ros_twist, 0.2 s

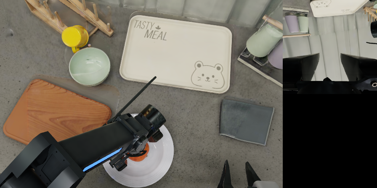R 265 -234 274, 96 9 -25, -6 99 13, 44. L 318 -10 43, 3 -6 -100, -70 72 -6, 86. Camera 182 -38 862, 36 4 -93, 11 -99 0

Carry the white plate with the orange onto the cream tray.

right_twist: {linear: {x: 0.062, y: 0.110, z: -0.130}, angular: {x: 0.77, y: 0.69, z: 0.29}}
right_gripper: {position: 0.044}
left_twist: {linear: {x: -0.005, y: 0.017, z: 0.148}, angular: {x: 0.01, y: -0.02, z: -0.05}}
left_gripper: {position: 0.086}
